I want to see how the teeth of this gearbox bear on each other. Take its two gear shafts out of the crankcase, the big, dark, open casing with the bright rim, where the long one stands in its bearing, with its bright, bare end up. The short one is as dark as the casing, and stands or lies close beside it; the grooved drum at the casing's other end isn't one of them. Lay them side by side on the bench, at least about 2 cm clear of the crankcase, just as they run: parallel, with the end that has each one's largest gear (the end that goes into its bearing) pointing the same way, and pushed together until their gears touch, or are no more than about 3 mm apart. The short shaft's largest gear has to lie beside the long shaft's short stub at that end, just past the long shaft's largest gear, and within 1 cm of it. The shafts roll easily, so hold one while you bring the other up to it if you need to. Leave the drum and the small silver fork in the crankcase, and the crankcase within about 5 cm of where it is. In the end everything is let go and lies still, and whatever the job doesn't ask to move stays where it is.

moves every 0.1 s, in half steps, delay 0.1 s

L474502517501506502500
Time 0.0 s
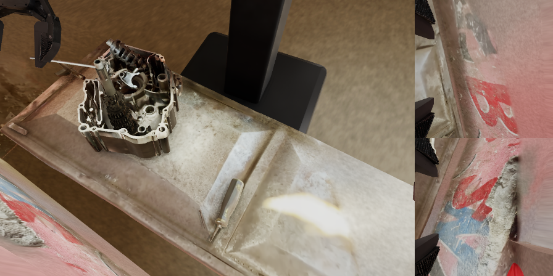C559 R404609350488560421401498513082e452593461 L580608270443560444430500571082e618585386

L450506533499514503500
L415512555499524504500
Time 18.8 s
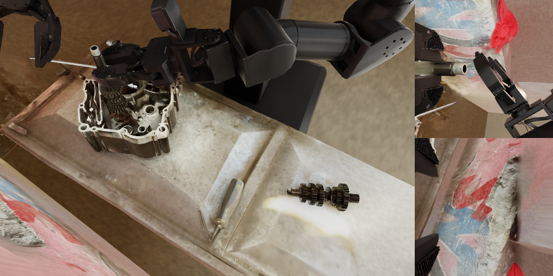C559 R404609350488560421401498513082e452593461 L441607359403522510510499599020e583602379

L509398501499502511490e502498472
L520436496498500507490e519496473
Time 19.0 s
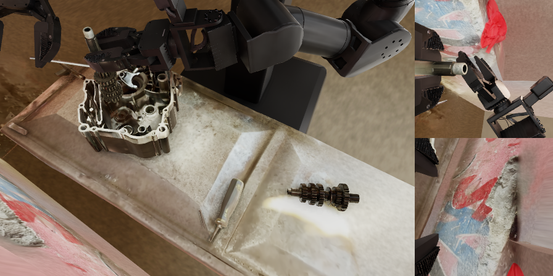C559 R404609350488560421401498513082e452593461 L442600359403521511511498599020e584602377

L524454497496500508490
L515468501500500506490
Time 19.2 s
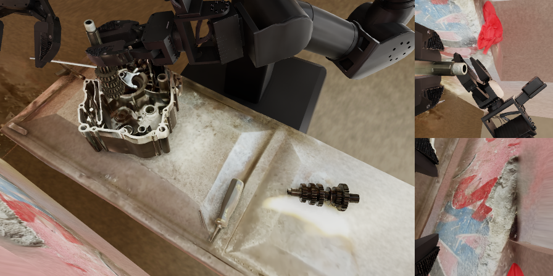C559 R404609350488560421401498513082e452593461 L445597359403521510511500599020e586601376

L503472501500500506490
L496472501501502508490
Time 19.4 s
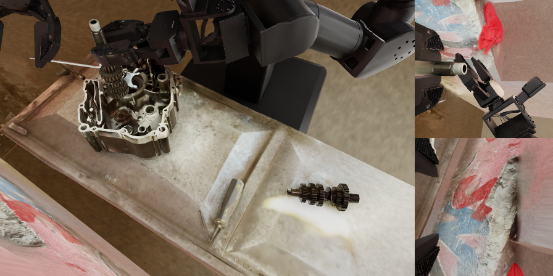C559 R404609350488560421401498513082e452593461 L446598359403521510510499599020e587601376

L496472501501502508490
L496472501498500507490
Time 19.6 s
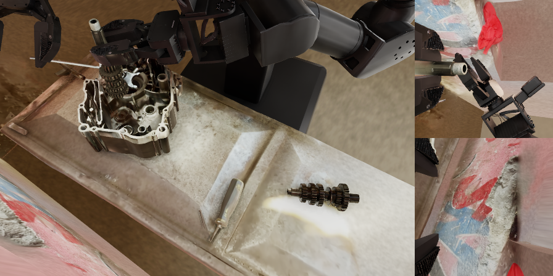C559 R404609350488560421401498513082e452593461 L446597359403520511511499599020e587601376

L496474501498500507490
L497478503
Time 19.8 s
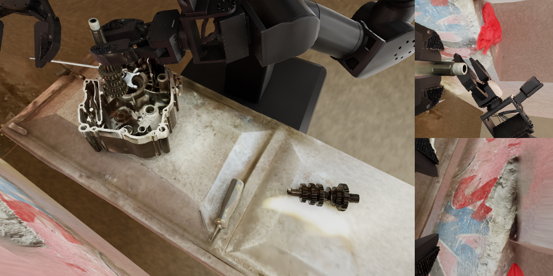C559 R404609350488560421401498513082e452593461 L445596358402519510510500599020e587601376

L497488503
L497492503
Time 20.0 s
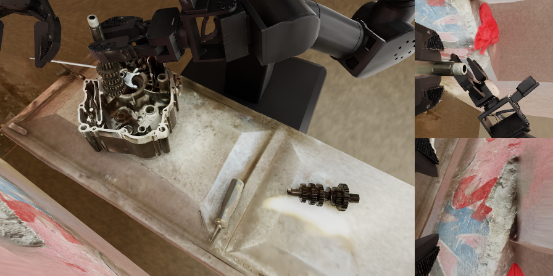C559 R404609350488560421401498513082e452593461 L445595359402518510510500599020e587601376

L499492503
L498496501
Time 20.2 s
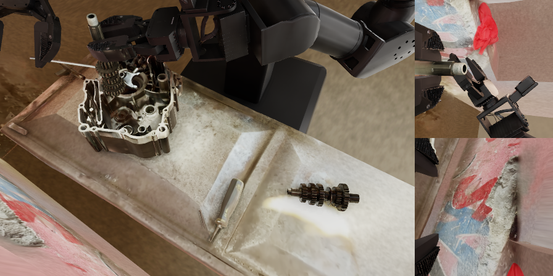C559 R404609350488560421401498513082e452593461 L445594359402518510510500599020e587601376

L500498500
hold
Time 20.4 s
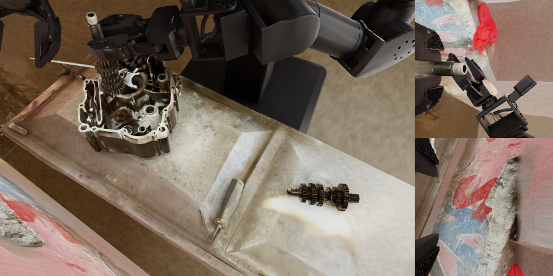C559 R404609350488560421401498513082e452593461 L445594359402517510511500599020e586601376

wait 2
L524500484
L549500468
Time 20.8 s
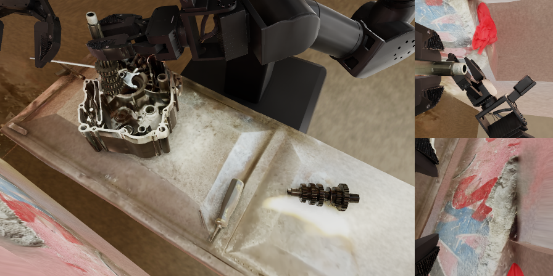C559 R404609350488560421401498513082e452593461 L447594359402517512512500599020e588601376

L583504438
L604504425
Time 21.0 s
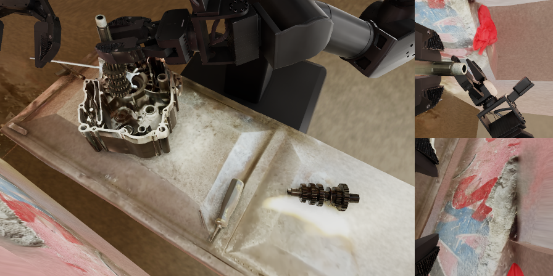C559 R404609350488560421401498513082e452593461 L454593354402517512512500599020e595598375

L612506416
L612504418
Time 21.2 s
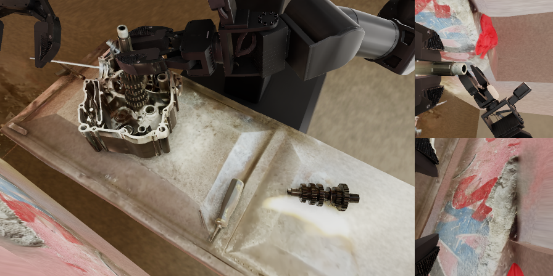C559 R404609350488560421401498513082e452593461 L465593346402517512512500599020e604595375

L611510421
L612516422498498494490
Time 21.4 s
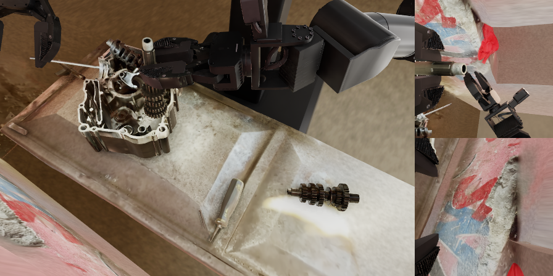C559 R404609350488560421401498513082e452593461 L476593339402516512512500599020e612590376

L614530424499498492490
L614536424499496490490e546462519
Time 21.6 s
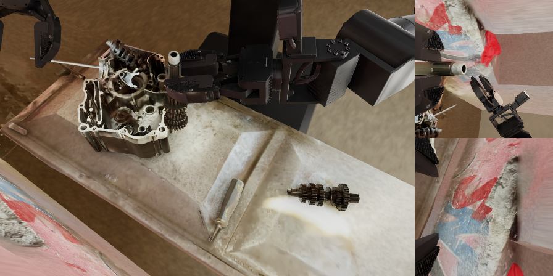C559 R404609350488560421401498513082e452593461 L487595332402518512513500599020e617586377

L615542428501496489490e536468520
L615542428499496490490
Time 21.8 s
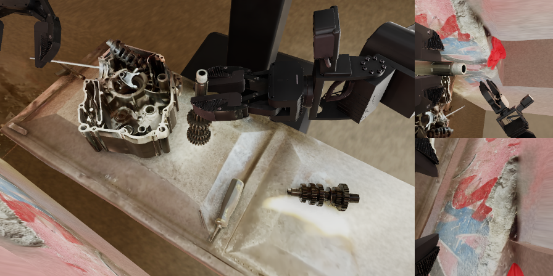C559 R404609350488560421401498513082e452593461 L499598326403521512512500599020e621582379

L615542428499496490490
L616542429499496490490
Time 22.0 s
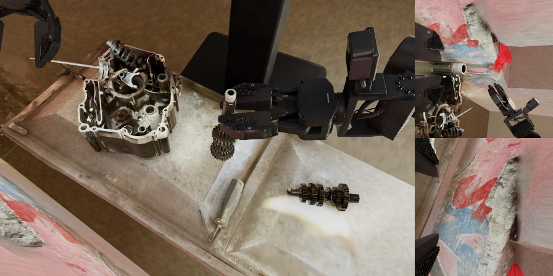C559 R404609350488560421401498513082e452593461 L510602319404523512512500599020e624579379

L616542429499496490490
L616540429501498489490
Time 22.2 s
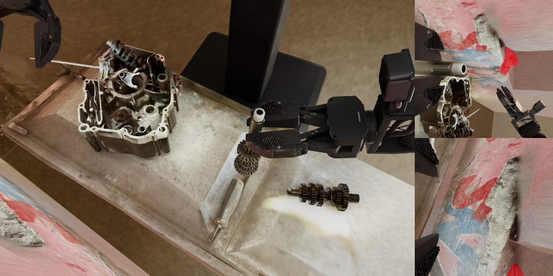C559 R404609350488560421401498513082e452593461 L521606313404526511512500599020e626577379

L616538429501498489490
L615536426499496490490
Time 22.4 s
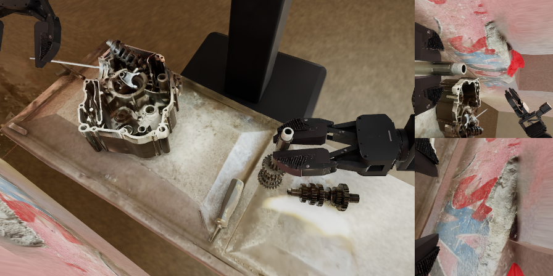C559 R404609350488560421401498513082e452593461 L533611307405530512513500599020e627576377

L615534426499496490490
L615534426499496490490
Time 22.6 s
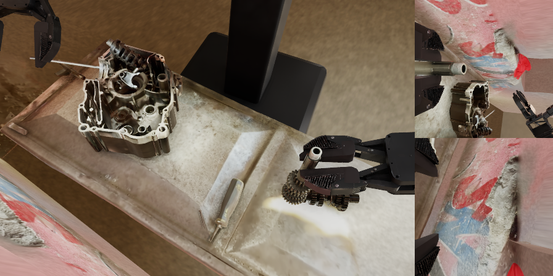C559 R404609350488560421401498513082e452593461 L544615301406533512513499599020e628575373

L608534430497496490490e490504457
L601536434498496488490e489502451
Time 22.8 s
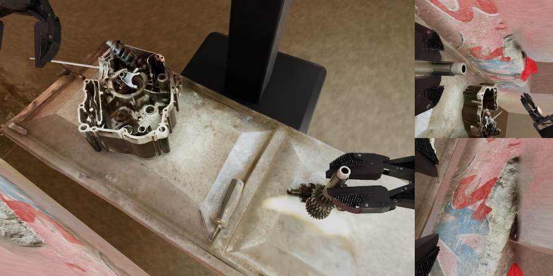C559 R404609350488560421401498513082e452593461 L555618295407536512513500599020e627575369

L567540453499496484490
L535544472498498480490
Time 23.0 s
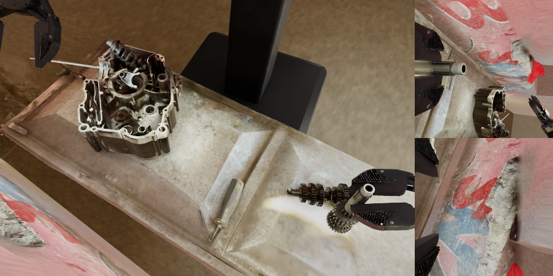C559 R404609350488560421401498513082e452593461 L563623290409541510511500599020e626575366

L501544491498498473490
L482542495498498467490
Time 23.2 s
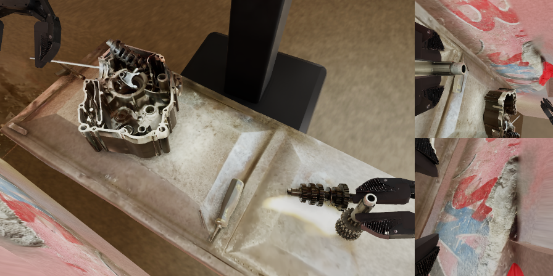C559 R404609350488560421401498513082e452593461 L563628289413549509510500599020e627574365

L468532504497502463490
L466536505497500459490
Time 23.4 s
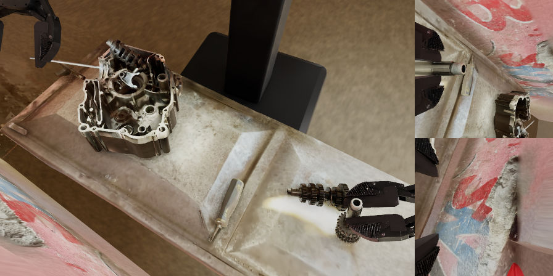C559 R404609350488560421401498513082e452593461 L558630289420559509511501599020e629572364

L467542508497498457490
L470546510497498457490
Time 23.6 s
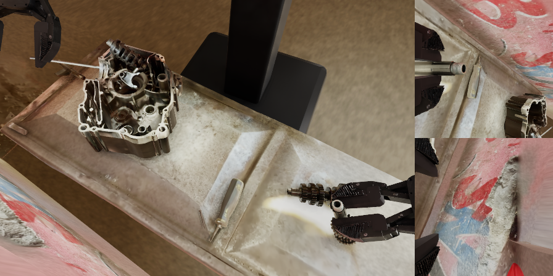C559 R404609350488560421401498513082e452593461 L553633289429570507511502599020e630569362

L473550508499500456490
L475550506499500456490
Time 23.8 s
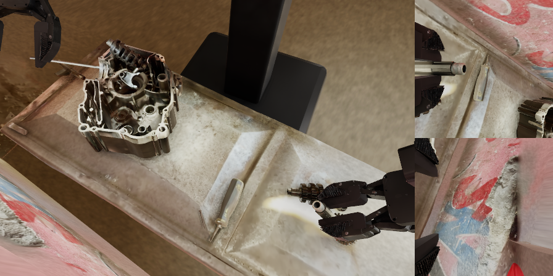C559 R404609350488560421401498513082e452593461 L549638290440580506511501599020e630567358

L474548504497500459490
L473546502496500461490
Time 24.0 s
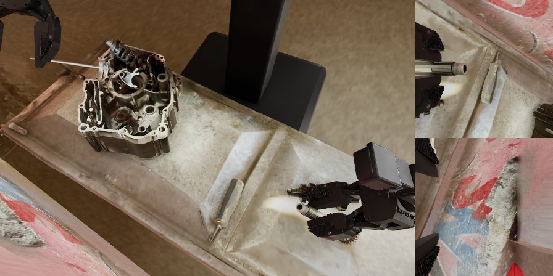C559 R404609350488560421401498513082e452593461 L546643291452588505511500599020e627568352

L475546500497498463490
L475546500497498463490
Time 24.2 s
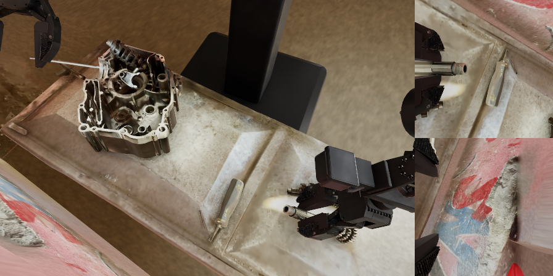C559 R404609350488560421401498513082e452593461 L543647291464593504511500599020e622570347

L477546499495500466490
L481546500496500468490
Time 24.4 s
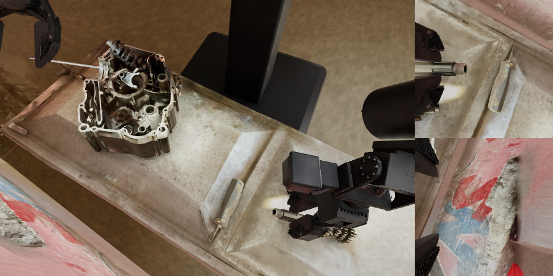C559 R404609350488560421401498513082e452593461 L540652292476597503512500599020e615574341

L489544497497498471490
L494542495496498474490
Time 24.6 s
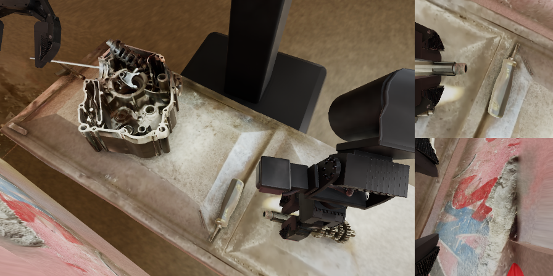C559 R404609350488560421401498513082e452593461 L538656292485599502512500599020e609576337

L501534496497498476490
L503528495498496480490
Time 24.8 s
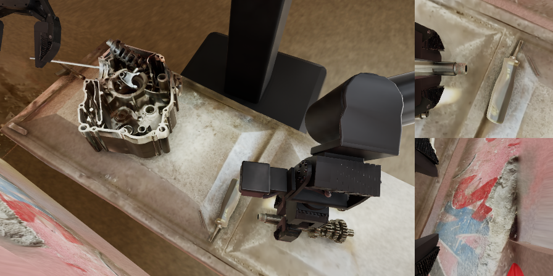C559 R404609350488560421401498513082e452593461 L537660292493600501513500599020e603578335

L506520494497496484490
L508516493498498488490
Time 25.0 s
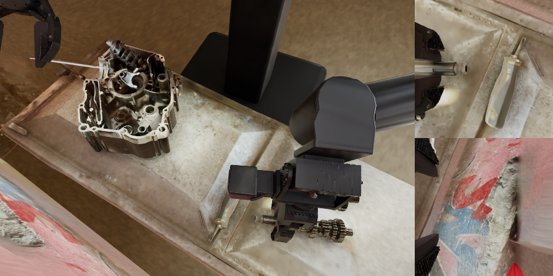C559 R404609350488560421401498513082e452593461 L536662292498600501512500599020e600579333

L510510493498496492490
L512504492497496497490
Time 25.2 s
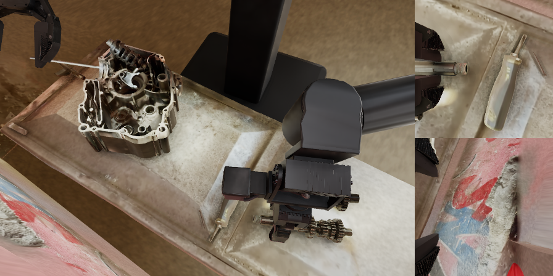C559 R404609350488560421401498513082e452593461 L536663293500600501513499599020e598579332

L512502492
L512502492
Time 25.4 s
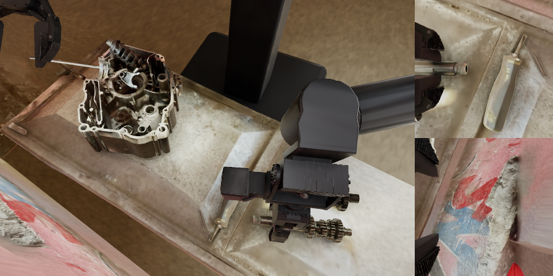C559 R404609350488560421401498513082e452593461 L536663293500600500513500599020e598579332

L512502492
L514500491
L512500492
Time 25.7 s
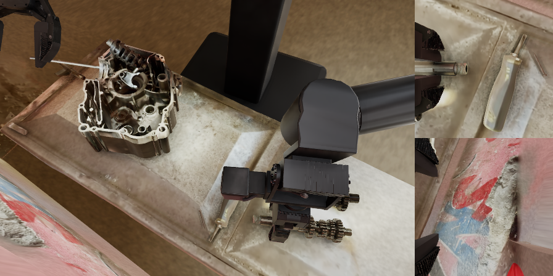C559 R404609350488560421401498513082e452593461 L536663292500600500512500599020e598579332

L509500495
L505500496
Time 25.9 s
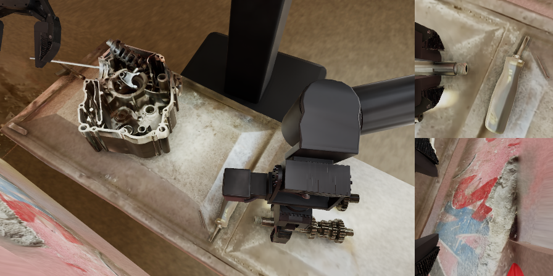C559 R404609350488560421401498513082e452593461 L537663292501600500512500599020e598579332

L504500499
hold
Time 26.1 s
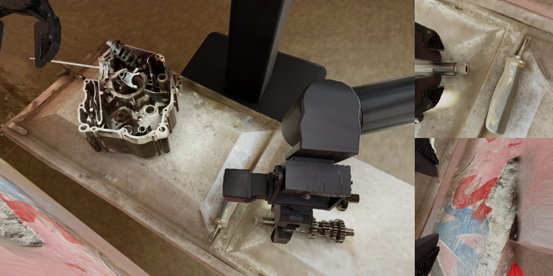C559 R404609350488560421401498513082e452593461 L537663292501600500511500599020e598579332

hold
hold
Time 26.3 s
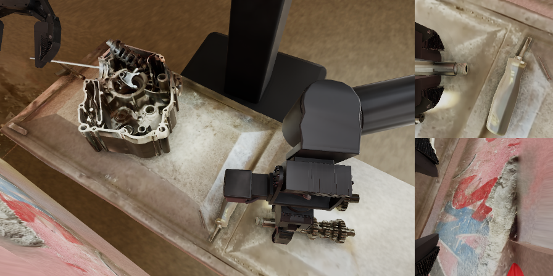C559 R404609350488560421401498513082e452593461 L537663292501600500511500599020e598579332

hold
L499500509
L497502518
L494502527
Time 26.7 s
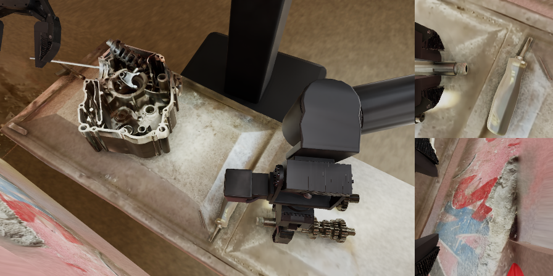C559 R404609350488560421401498513082e452593461 L538663293501600499510501599020e599579333

L492502534502504499490
L494502533
